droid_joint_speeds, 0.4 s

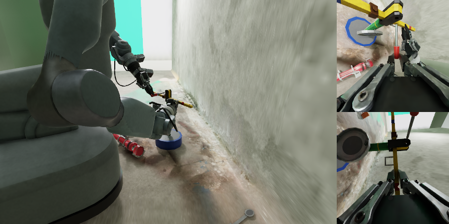R joints -81 56 -3 94 -74 4 30, 385 -44 280, 77 63 0, 0 0 100, 12. L joints -11 -21 90 -129 -133 1 -15, 285 36 316, 24 -68 -70, 6 -71 70, 14. Camera -104 -749 558, 49 79 -36, 85 -52 0

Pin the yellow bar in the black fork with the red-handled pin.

[0.00, 0.00, 0.00, 0.00, 0.00, 0.00, 0.00, 1.00, -0.02, -0.03, -0.02, 0.05, -0.05, 0.04, 0.01, 0.90]
